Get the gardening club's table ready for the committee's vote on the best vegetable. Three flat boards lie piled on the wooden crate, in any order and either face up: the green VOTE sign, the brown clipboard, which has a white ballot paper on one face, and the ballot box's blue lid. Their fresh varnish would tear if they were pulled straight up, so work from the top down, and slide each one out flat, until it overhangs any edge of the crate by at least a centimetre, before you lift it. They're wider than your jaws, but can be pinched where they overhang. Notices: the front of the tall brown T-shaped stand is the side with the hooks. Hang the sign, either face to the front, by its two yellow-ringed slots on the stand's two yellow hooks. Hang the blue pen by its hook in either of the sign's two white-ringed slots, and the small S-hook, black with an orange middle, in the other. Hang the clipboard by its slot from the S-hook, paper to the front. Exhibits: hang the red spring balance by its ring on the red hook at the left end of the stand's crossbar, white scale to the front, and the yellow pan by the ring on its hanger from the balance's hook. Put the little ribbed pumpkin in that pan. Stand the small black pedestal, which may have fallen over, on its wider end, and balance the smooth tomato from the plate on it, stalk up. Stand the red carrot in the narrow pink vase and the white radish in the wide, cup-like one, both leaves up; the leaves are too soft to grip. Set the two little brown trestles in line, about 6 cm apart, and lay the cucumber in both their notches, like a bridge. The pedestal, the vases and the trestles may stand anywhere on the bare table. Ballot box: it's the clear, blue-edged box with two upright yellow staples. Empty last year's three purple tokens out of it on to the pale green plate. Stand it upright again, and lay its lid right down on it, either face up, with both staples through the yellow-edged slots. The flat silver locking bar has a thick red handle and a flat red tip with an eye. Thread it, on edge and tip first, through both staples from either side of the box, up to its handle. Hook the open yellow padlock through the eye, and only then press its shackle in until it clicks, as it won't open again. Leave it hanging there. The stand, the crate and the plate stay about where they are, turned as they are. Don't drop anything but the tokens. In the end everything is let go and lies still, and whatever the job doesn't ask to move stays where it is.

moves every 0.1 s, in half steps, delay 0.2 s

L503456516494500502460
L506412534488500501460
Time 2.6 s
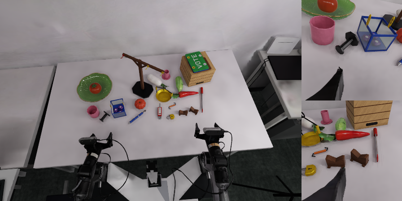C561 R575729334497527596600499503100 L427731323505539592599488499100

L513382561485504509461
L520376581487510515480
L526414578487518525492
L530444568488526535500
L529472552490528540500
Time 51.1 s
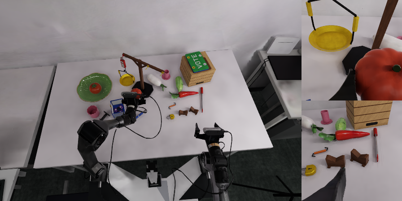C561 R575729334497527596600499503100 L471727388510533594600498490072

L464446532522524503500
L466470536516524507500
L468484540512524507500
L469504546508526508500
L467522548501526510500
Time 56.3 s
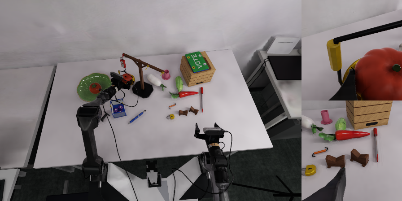C561 R575729334497527596600499503100 L454738425545532584587506451072

L504498498
hold
hold
L500502498500500500514
L500502498500500500511
L500502498498500500506
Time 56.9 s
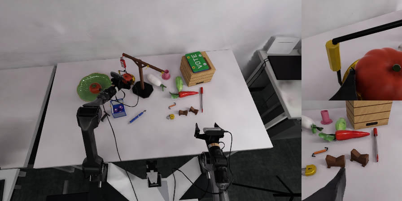C561 R575729334497527596600499503100 L454738425545531584587507451074

hold
hold
hold
L489496487
L479490477
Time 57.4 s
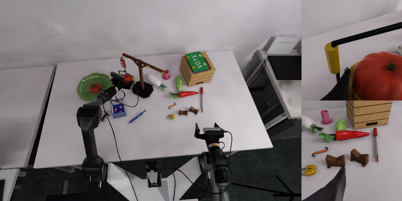C561 R575729334497527596600499503100 L454738425545531584587507451083

L470482462
L466474460
L468474464
L472476470
L477478475
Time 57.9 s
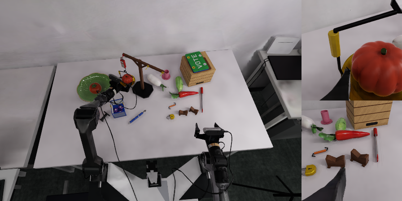C561 R575729334497527596600499503100 L452737419546533583587505450083

L479480479
L481482483
L483484485
L483484487
L485484487
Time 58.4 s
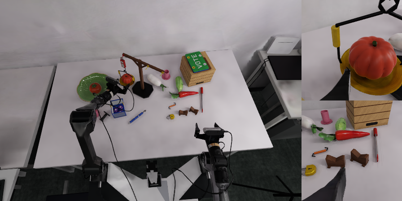C561 R575729334497527596600499503100 L449735414546533583587505450083

L485484487
L487488489
L488490495
L490490499
L492490502
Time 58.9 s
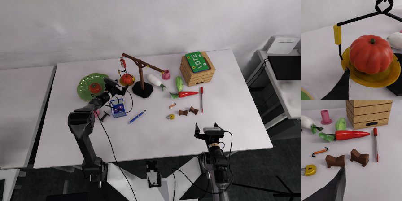C561 R575729334497527596600499503100 L447733411546533583587505450083

L492492502
L492492502
L494492502
L496494500
hold
hold
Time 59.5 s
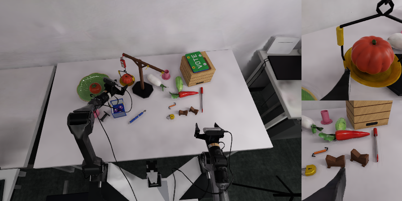C561 R575729334497527596600499503100 L446732411545532583587506450083

hold
hold
L479492481502498508494
L458482464503496514494
L458484466503496512488
L454482461505496514488
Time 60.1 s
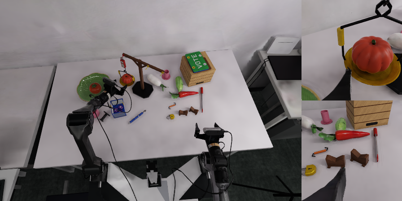C561 R575729334497527596600499503100 L445731409545532583587508451079

L453482451505496516488
L449478445505496518488
L449476441507496520488
L449476437507496522488
L453480437505496522488
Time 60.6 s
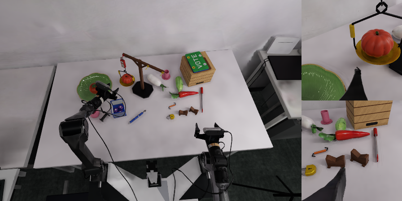C561 R575729334497527596600499503100 L434726399539533586586519454057

L454486433505496522489
L454492429503494524494
L456496429503494524500
L458504428501496524500
L458514426499496526500
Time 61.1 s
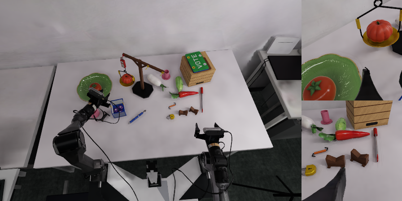C561 R575729334497527596600499503100 L425721385531534589583535457041

L462520426499496524500
L468532428495496522500
L472542430493498520500
L476546435491500518500
L483556439487502511500
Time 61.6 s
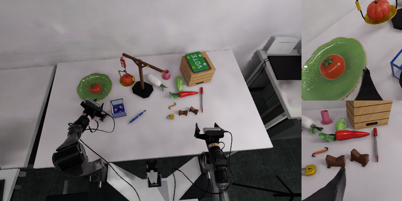C561 R575729334497527596600499503100 L417723369523539589577548459041

L489562445486504507500
L493564452484504503500
L494548466488502501500
L500546472488502495500
L501544478488502493500
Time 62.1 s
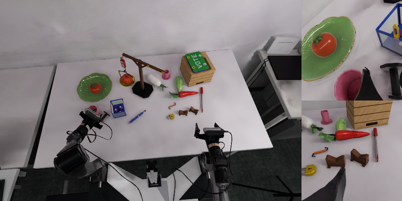C561 R575729334497527596600499503100 L414733358521548585573551454041

L503544480488502491500
L503538482488502491500
L503534484490502491500
L505530486490502493500
L505526488492502494500
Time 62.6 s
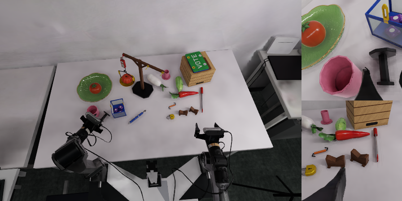C561 R575729334497527596600499503100 L414740354523552582574546450041

L505526488492502494500
L503526488492502494500
L505524488492500494500
L504518492494500496500
L504514494494500496500
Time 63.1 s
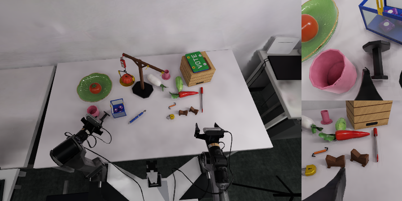C561 R575729334497527596600499503100 L414743352526554580574543448041

L502510496
L500510496
L500510498
L500508498
L500506500
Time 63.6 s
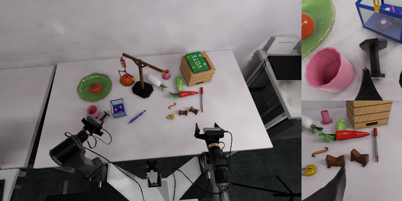C561 R575729334497527596600499503100 L415744351527555579574541447041

hold
hold
hold
hold
hold
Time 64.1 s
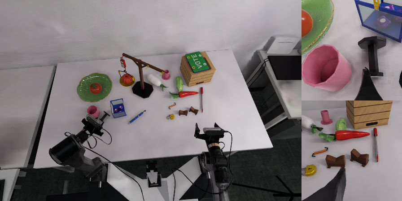C561 R575729334497527596600499503100 L415745351527556579575539447041

L505512518
L508520533
L508522538
L504518538504500504500
L502516532504500506500
L502514528504500504500
L503510524
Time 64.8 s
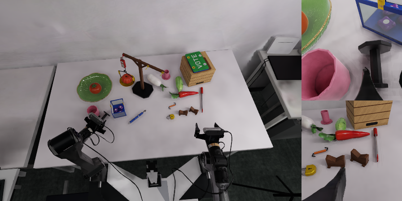C561 R575729334497527596600499503100 L417750356528556578576537446041

L501506522
L503502520
L505502520
L505502520
L503502520
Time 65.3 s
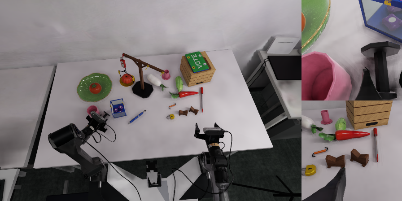C561 R575729334497527596600499503100 L417753359527557578576538446041

L501498514
L501494510
L502494508504502502460
L502494508504502502460
L502494508504502502474
